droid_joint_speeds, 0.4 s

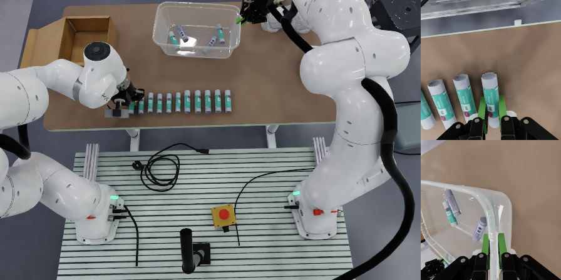R joints 24 26 -17 -98 56 121 -15, 664 -160 97, 6 64 -77, -7 -77 -64, 15. L joints -32 -19 13 -161 11 146 153, 359 272 19, 8 0 -100, 0 100 0, 18. Camera -163 -17 1006, 34 -1 -94, -3 -100 0

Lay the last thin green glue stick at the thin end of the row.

[0.00, 0.00, 0.00, 0.00, 0.00, 0.00, 0.00, 1.00, -0.01, -0.15, -0.01, 0.08, -0.01, -0.23, 0.00, 0.67]
